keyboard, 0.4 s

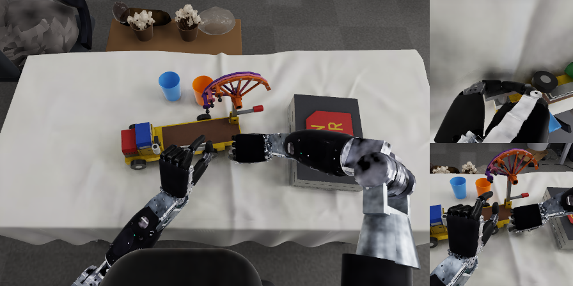R 71 759 307, -34 89 31, -94 -30 -17, 0, tips 27 31 139, 16 53 137, 2 26 75, -14 30 76, -32 34 79. L -20 567 264, 56 -31 77, -34 -93 -13, 31, tips -16 22 141, -5 76 137, 6 33 70, 22 35 69, 39 39 69. Camera 772, 0 91 42, 100 0 0

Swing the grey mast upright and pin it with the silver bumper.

L> a3 r1 w6 k3 e2 l5 x1
